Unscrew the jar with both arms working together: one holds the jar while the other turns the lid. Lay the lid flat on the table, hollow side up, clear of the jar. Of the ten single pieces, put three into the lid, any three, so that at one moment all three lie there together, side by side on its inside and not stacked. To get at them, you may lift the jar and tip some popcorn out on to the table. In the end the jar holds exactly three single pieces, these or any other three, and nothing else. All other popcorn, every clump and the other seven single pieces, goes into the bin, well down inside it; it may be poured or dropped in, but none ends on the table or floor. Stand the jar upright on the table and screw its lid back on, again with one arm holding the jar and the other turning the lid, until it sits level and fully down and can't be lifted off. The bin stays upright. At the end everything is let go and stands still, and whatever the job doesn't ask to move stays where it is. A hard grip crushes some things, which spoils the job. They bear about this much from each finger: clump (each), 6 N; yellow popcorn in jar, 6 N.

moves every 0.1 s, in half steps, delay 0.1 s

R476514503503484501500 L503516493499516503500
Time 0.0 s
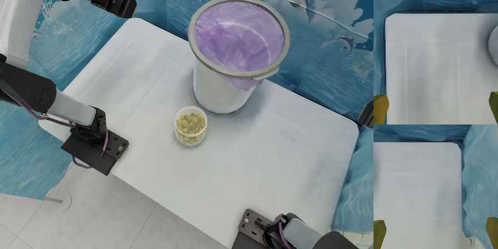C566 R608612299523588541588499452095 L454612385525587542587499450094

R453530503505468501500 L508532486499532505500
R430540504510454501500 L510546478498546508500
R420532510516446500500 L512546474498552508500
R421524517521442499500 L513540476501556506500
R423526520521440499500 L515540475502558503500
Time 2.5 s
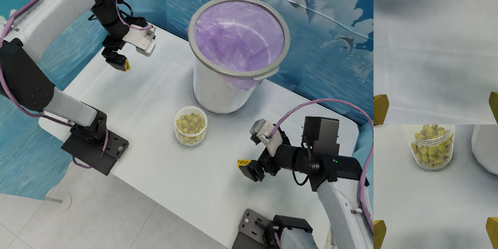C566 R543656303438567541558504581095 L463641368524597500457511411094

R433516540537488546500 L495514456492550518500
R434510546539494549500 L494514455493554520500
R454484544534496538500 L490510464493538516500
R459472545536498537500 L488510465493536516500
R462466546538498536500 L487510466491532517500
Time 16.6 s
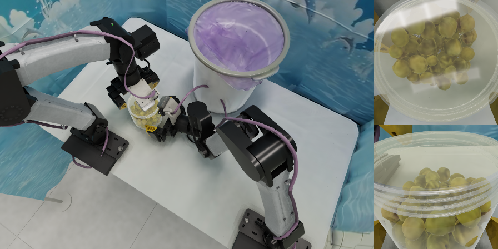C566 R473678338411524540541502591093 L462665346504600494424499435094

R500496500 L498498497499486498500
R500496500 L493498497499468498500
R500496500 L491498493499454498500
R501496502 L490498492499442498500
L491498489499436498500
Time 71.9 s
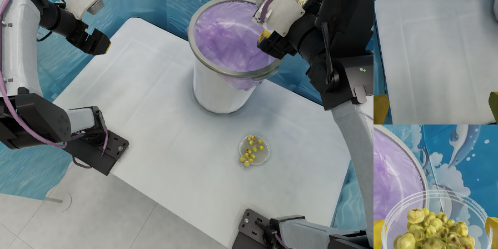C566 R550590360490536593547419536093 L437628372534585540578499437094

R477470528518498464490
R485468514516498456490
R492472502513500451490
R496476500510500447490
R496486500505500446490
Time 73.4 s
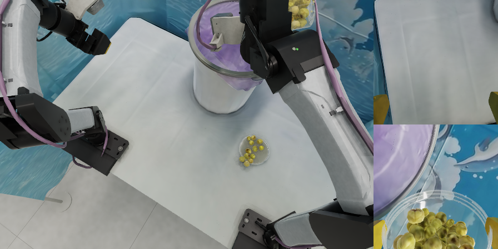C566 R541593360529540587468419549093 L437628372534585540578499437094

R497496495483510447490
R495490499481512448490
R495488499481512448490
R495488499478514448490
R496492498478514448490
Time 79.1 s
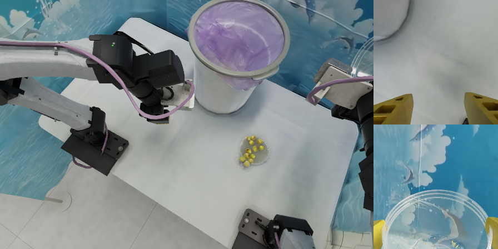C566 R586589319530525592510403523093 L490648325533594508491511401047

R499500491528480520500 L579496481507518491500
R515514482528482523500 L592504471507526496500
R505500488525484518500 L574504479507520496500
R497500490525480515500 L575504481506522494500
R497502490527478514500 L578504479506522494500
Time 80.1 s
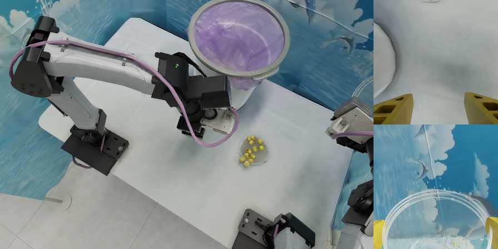C566 R596604310522516596530405509093 L515654317530595504467514406047

R497512490521484508500 L575512477501522497500
R492512495520482507500 L571516479502522499500
R491516496521482504500 L571516479502524499500
R496534493519484505500 L590518475502526499500
R493522497515486502500 L567518479501520502500
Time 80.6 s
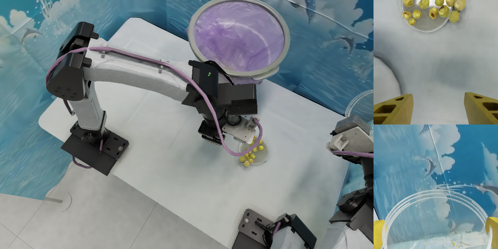C566 R599615307519512597538408504093 L531659314529596501455514412047

R490518499514486501500 L565524487501518502500
R488520500515488498500 L566526493501514502500
R490536499513488499500 L575530497500514500500
R490528499512490500500 L557532499499510503500
R491514501512490497500 L544532504499508503500
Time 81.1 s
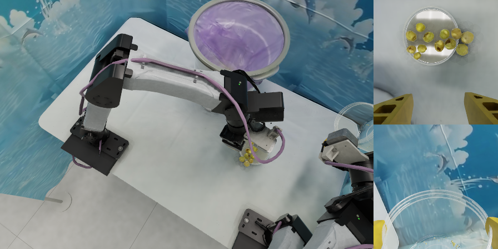C566 R600627306516510598542409503093 L544665312529596498448514416047

R492506502513492495500 L540524509
R494512501511492498500 L540520513
R494514501509492499500 L536522514
R496508500509492499500 L529520513
R494504501508492498500 L522518513
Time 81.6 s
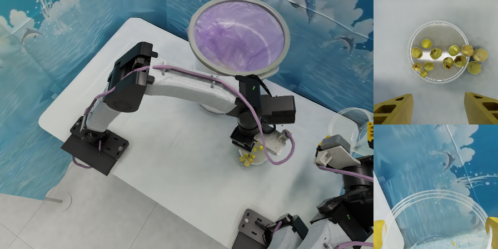C566 R600632306515508599542409500093 L551668313529596498446514417047

R491500501508492498500 L519516512
R491500501508494498500 L518516510
R491502501507494500500 L518516510
R493504500507494500500 L518518510
R494500501505494501500 L512516512
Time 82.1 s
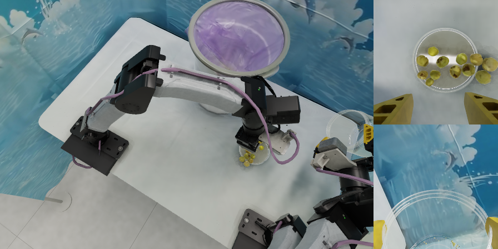C566 R600634306515506599542409499093 L555670313530595497446515417047

R494496501504494500500 L506512510
R493492500506494499500 L501510509
R491490501506494499500 L502508508
R491492501504494500500 L502508508
R491494501504494500500 L502508508
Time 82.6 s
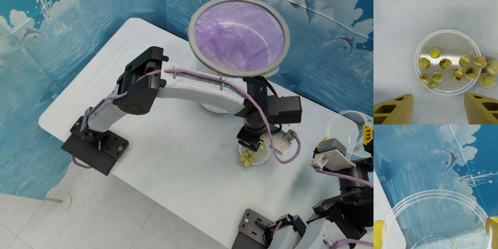C566 R600634306515505599542409499093 L556671314529596497446514417047

R494494501503494501500 L500510507
R496496500 L498508504
L498504501
hold
hold
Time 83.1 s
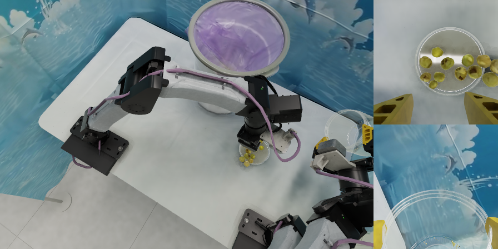C566 R599634306512504599542409499093 L555672315528596497446513417047

hold
hold
L515514494497488502479
L527528491495478503479
L531536489493472504489
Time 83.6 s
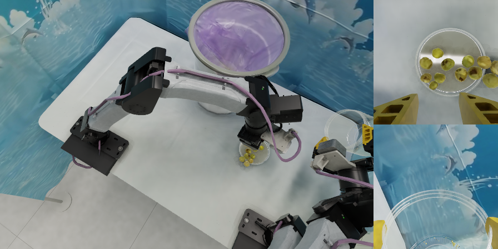C566 R599634306512504599542409499093 L558673315528596497448513415027

L514530489494476506500
L508522490496478505500
L510512489497480502500
L514510489497480502500
L512514488497482502500
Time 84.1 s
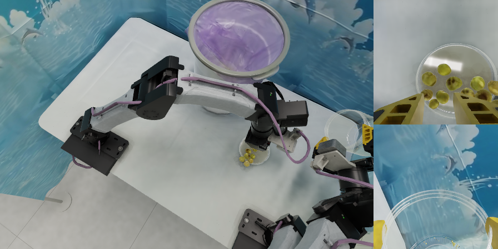C566 R599634306512504599542409499093 L562678314527596497460509409027

L509518488498484504500
L505518485498486504500
L508516486498486504500
L505512485499488503500
L502508487499490503500
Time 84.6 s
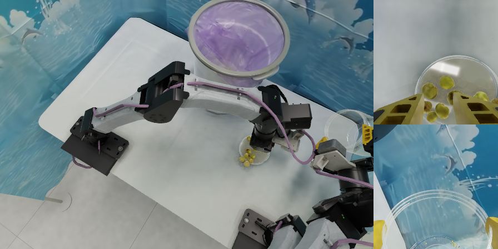C566 R599634306512504599542409499093 L564681314525597497467506406027

L497504488501494502500
L498502489
L498502489
L498502489
L498502492
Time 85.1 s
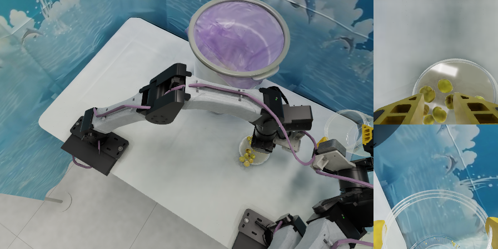C566 R599634306512504599543410499093 L564681313525597497469505405027

hold
hold
L499502505
L499502505
L499502505
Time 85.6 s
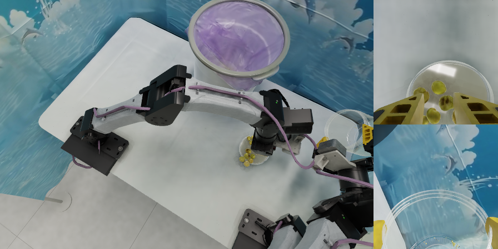C566 R599633306512504599542409499093 L564681311525597498469506405027

L499502503
hold
L500512500
L500522500
L499522498
L502526499
L506526499
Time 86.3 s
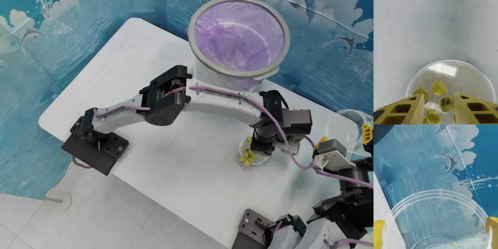C566 R599633306512504599542409499093 L564683312524597498469506405027

L509526499
L507520500
L506520499
L506522499
L504524500
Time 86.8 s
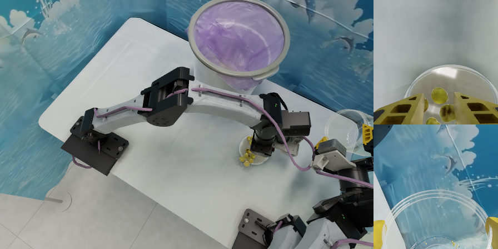C566 R599633306512504599542409499093 L565685312525597498469506405027

L502522499
L500520500
L497520499
L496518500
L495518499
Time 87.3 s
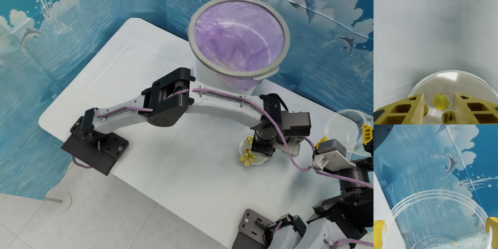C566 R599633306512504599542409499093 L566686312526596498470506405027

L495518499
L493516500
L493512500
L500494500
L500494500
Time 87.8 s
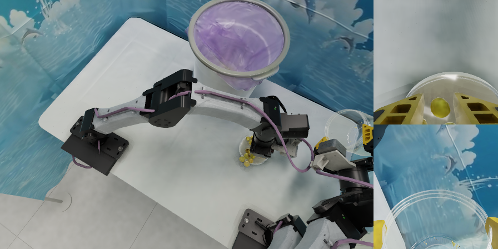C566 R599633306512504599542409499093 L565689312525597498469506405027

L500494500
L500496500
L500496500
L499496498
L500496500
L500496500
L500496500
L500496500
L500496500500500500495
L500496500500500500495
L500496500500500500494
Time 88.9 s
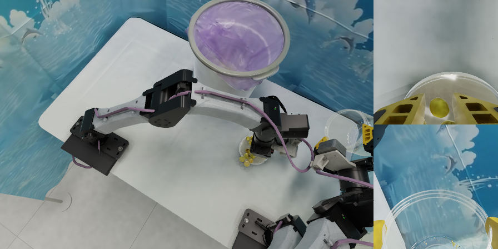C566 R599633306512504599542409499093 L565689311525597498469505405022

L501496502500500500494
L503496501499500498494
L503496501501500497494
L503496501501500497494
L500496500500500500494
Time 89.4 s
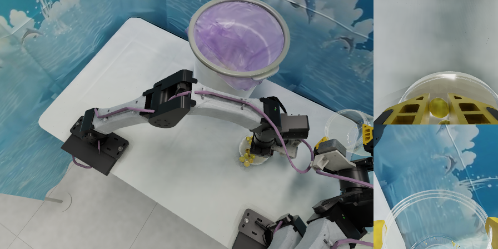C566 R599633306512504599542409499093 L565689311524597497469505405016

L501496502500500500495
L500496500500500500507
L503496501
L503496501
L503482501500500496500
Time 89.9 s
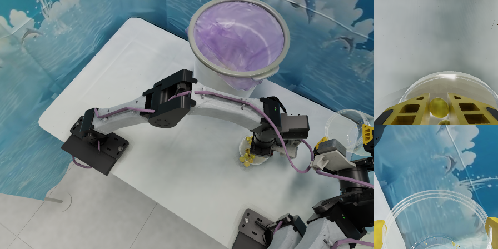C566 R599633306512504599542409499093 L565689311523597497469505405016

L504468500499500494500
L506438499497498488500
L506410499496498481500
L512376497491494468500
L520352498488494456500
L528346497485492448500
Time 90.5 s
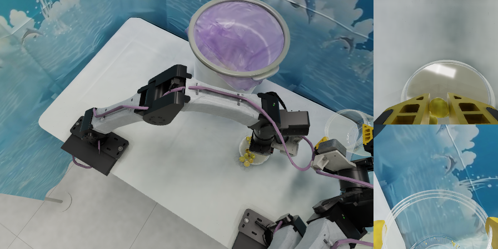C566 R599633306512504599542409499093 L563678311529596497471506405016

L539350495482490443500
L551362495481490441500
L556370497480490442500
L570372496480492442500
L579370495480492440500
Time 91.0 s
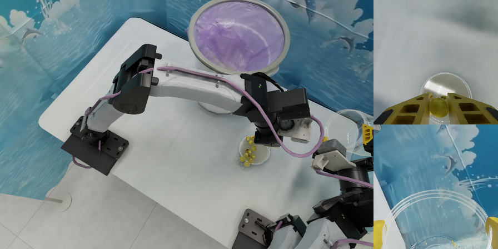C566 R599633306512504599542409499093 L568657310554584493478506403016

L591366492479492438500
L600358492480492435500
L580376494484496446500
L587376494484496446500
L591388492484496449500
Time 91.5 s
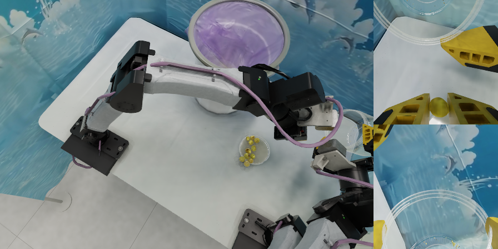C566 R599633306512504599542409499093 L581641309575566490484503401016

L576416494487496459500
L554448496489498469500
L528476497494500482500
L522484498495502487500
L521486499497502488500
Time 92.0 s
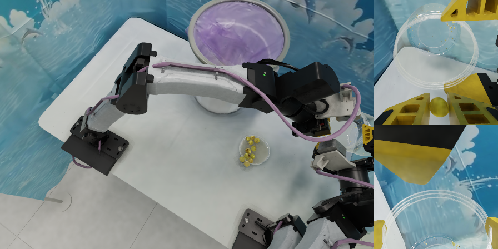C566 R599633306512504599542409499093 L588632309583555490487501401016

L521486499497502488500
L518486499497502488500
L513486499497502490500
L508488502499502494500
L504494502
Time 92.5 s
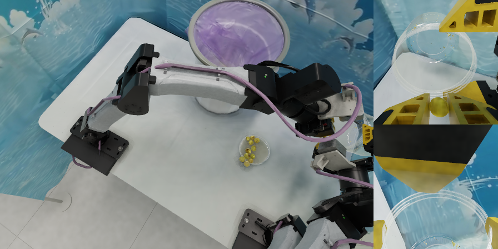C566 R599633306512504599542409499093 L590631308585551488486500401016

hold
hold
hold
hold
hold
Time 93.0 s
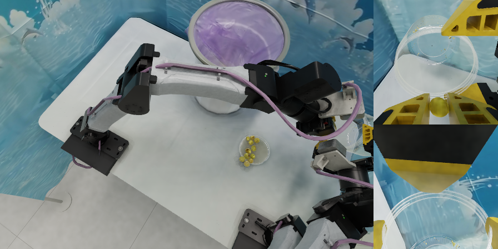C566 R599633306512504599542409499093 L591631308586550488486500401016

hold
L497504499
L497504499
L497504499
hold
L513514499
L527522498
L533528497
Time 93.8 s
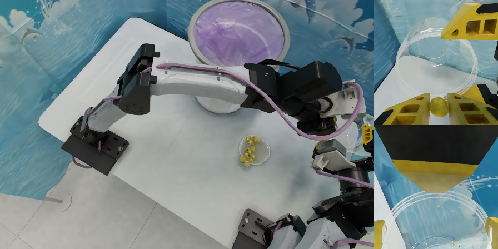C566 R599633306512504599542409499093 L593630308586549488486500401016

L527534498
L520528498
L515518498
L515510498
L512510497
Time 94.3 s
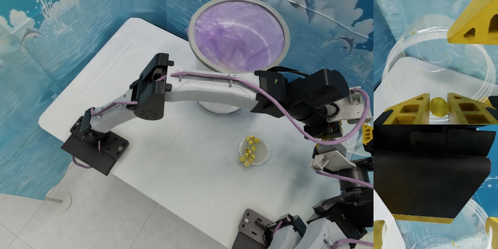C566 R599633306512504599542409499093 L598636308586550488486500401016

L512512497
L512518497
L508516498
L503514498
L499508498
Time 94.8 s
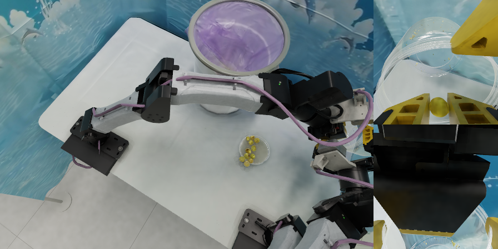C566 R599633306512504599542409499093 L600637308586550488486500401016

L499504498
hold
L499506498
L499504498
L499504498
L499504498
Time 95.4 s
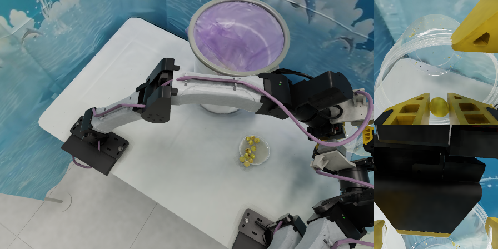C566 R599633306512504599542409499093 L600637308586550488486500401016

hold
hold
hold
L499502498500500500522
L500502500500500500522
L500502500500500500513
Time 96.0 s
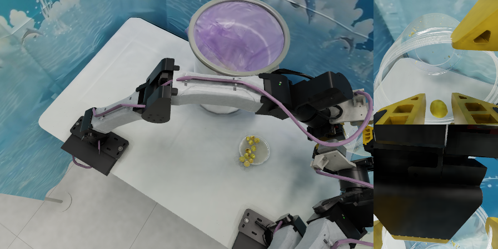C566 R599633306512504599542409499093 L600637308585551488486500401037

hold
hold
hold
L494494501
L488486500
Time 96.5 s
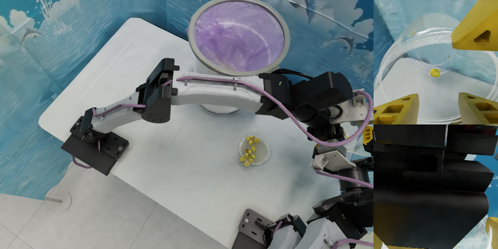C566 R599633306512504599542409499093 L600638308585551488486500401037

L482480501
L474468504
L466458506
R496498500 L466446509
R498498501 L455434510499498494500
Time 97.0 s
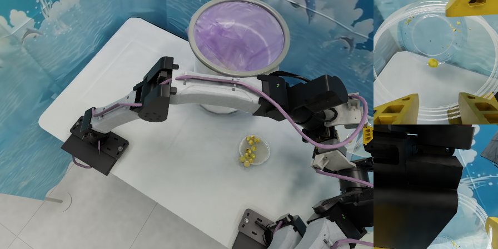C566 R600634306513505599543410499093 L596641308583555488485500401037

R498498501 L449426512499498491500
L434442514500496504500
L428458515502494515500
L425486514504494530500
L419518513505492544500
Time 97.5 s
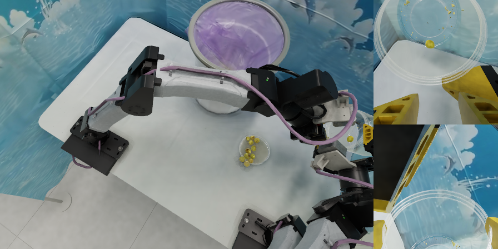C566 R599633306512504599541409498093 L586639308578561488486499401037

L417542512505492551500
L417546512505492551500
L436538510505494539500
L438554509505494539500
L440566508505492539500
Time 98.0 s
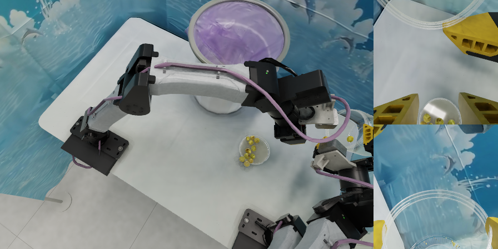C566 R599633306512504599541409498093 L574646310560580492488499401037

L441572510504492537500
L440580508504492537500
L436590506505494539500
L439588506504494537500
L451568504503494528500
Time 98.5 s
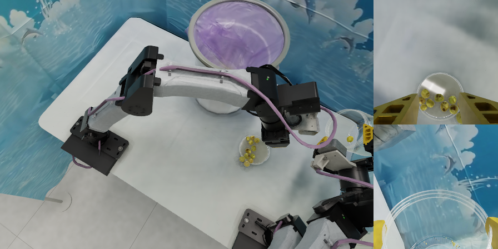C566 R599633306512504599542409498093 L566659311543590494490499401037

L457556502503494524500
L463546501503494521500
L465544500502494520500
L465544500502496520500
L465542500502496520500
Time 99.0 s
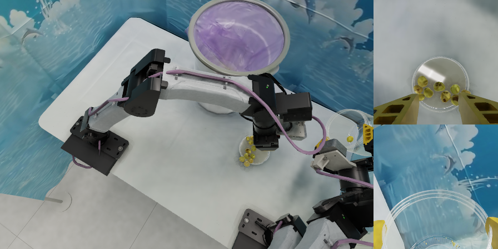C566 R599633306512504599542409498093 L561667311535594496491498400037

L469534500503496517500
L470530501503496517500
L470530501503496517500
L469530500503496517500
L469528500502496515500
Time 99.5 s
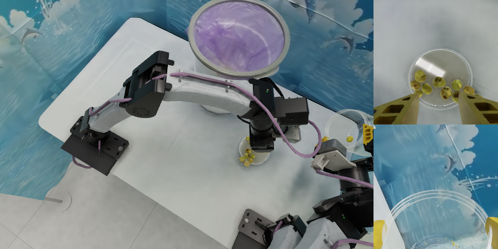C566 R599633306512504599542409499093 L560671312530595496492499400037

L472522500503496512500
L477518500502496511500
L481510500502496508500
L484508500502496508500
L484506500502496508500
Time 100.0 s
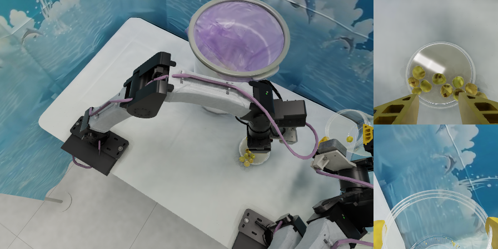C566 R599633306512504599542409499093 L558673312528596496492499400037

L484506500502496508500
L486506499502498508500
L488506500501498506500
L491504501
L497502502
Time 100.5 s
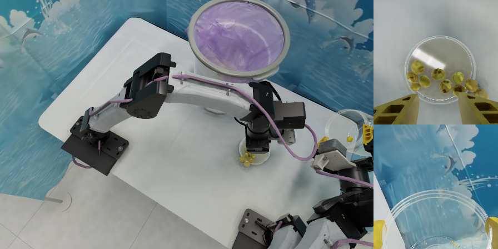C566 R599633306512504599542409499093 L556674311525597498494499400037

hold
hold
hold
hold
L502514499502506499485
L503524498502512499485
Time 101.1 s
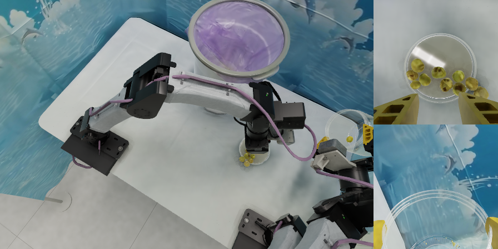C566 R599633306512504599542409499093 L556674312524597498494499400030

L506532499503514498492
L511524498503514498500
L512518497502512496500
L514514496501512495500
L514512496503512493500
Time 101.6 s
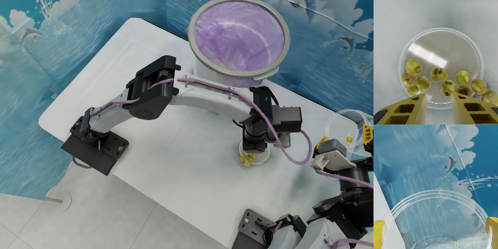C566 R599633306512504599542409499093 L555679312522597498488501401023

L512514497503514493500
L511518496502514496500
L510518497502512496500
L510512497501510495500
L510504497501508495500
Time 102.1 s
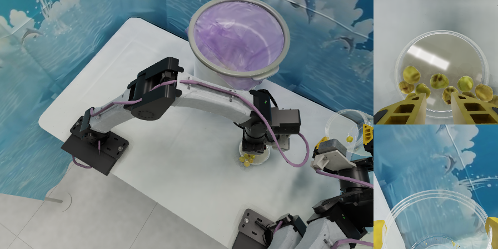C566 R599633306512504599542409499093 L556683312523597498483502401023

L510498497500506496500
L511494496500504496500
L511494496500504496500
L511494496500504496500
L511492496499504494500
L511492496499502494500
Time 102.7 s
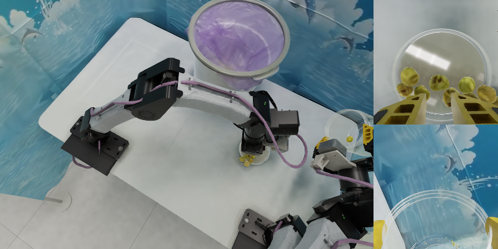C566 R599633306512504599542409499093 L556683312523597498482502402023

L508494498
L504494500
L502496499
L500496500
hold
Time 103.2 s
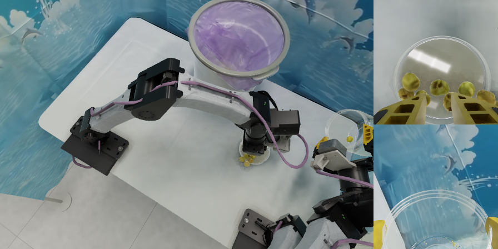C566 R599633306512504599542409499093 L557683311525597498481503402023

L498496501
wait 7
L499504498
L501510497
L502516496
L505518497
L505522497
L503528498
L503534498
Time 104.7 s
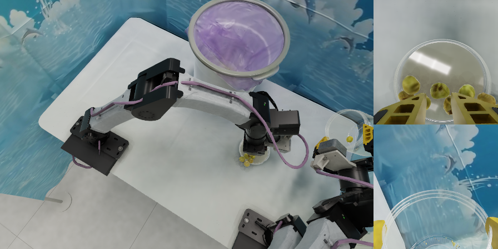C566 R599633306512504599542409499093 L558683311526596498481503402023

L501536497
L498536497
L495536499501500506500
L495536499501500506500
L495534499501500506500
